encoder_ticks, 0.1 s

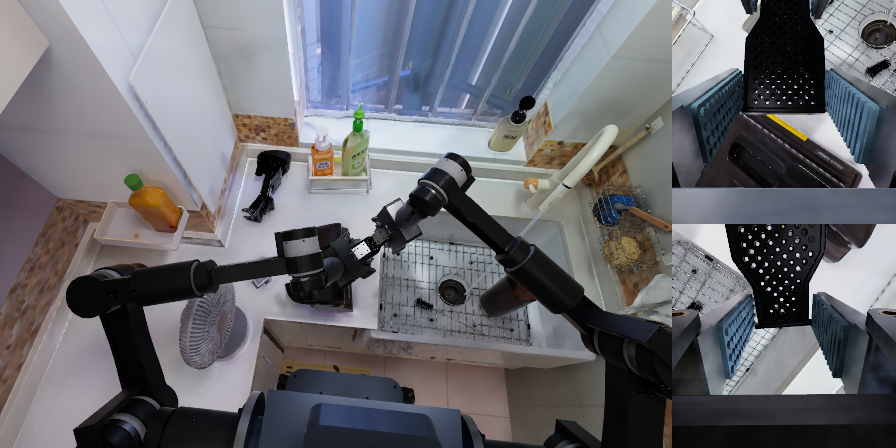R joints 24 89 -54 101 92 -72, 483 -48 227, 25 8 -97, 77 58 25, 38. L joints -29 69 -97 89 -72 153, 437 5 225, 53 -30 -79, -73 -64 -24, 50. Camera 73 53 1082, 45 3 -89, 9 -100 1
2323,3061,1433,3192,3095,1227,38,1713,2831,949,3065,1229,3788,50

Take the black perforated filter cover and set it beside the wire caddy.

2323,3061,1434,3192,3095,1227,26,1713,2832,950,3065,1229,3789,44
